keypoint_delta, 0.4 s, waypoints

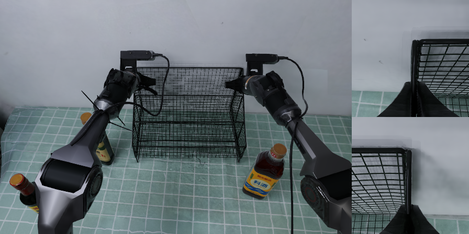R 218 586 584, 0 70 72, 100 0 0, 2. L -133 581 593, -1 69 72, 100 2 0, 2. Camera 794, 0 79 61, 100 0 0

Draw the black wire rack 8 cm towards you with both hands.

R498500473503500500494500500 L497501473495500500504500500
